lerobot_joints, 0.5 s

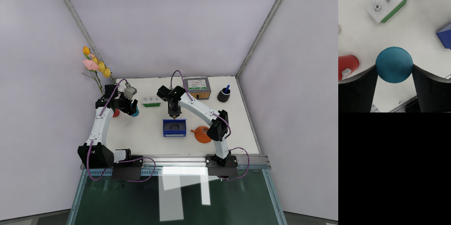R joints 51 115 117 -83 12 50, 250 -6 185, 27 -1 -96, 0 100 -1, 10. L joints 2 72 68 -52 22 30, 296 271 210, 53 -36 -77, -57 -82 -1, 67. Camera -170 0 962, 50 3 -87, 0 -100 -3
{"right_j1.pos": 51.4, "right_j2.pos": 114.7, "right_j3.pos": 116.8, "right_j4.pos": -82.6, "right_j5.pos": 11.9, "right_j6.pos": 50.2, "right_grip.pos": 12, "left_j1.pos": 2.2, "left_j2.pos": 71.9, "left_j3.pos": 68.1, "left_j4.pos": -52.1, "left_j5.pos": 22.4, "left_j6.pos": 30.4, "left_grip.pos": 77}

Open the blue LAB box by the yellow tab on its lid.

{"right_j1.pos": 47.7, "right_j2.pos": 120.3, "right_j3.pos": 123.5, "right_j4.pos": -81.5, "right_j5.pos": 10.3, "right_j6.pos": 45.3, "right_grip.pos": 10, "left_j1.pos": 2.2, "left_j2.pos": 71.9, "left_j3.pos": 68.1, "left_j4.pos": -52.1, "left_j5.pos": 22.4, "left_j6.pos": 30.4, "left_grip.pos": 64}
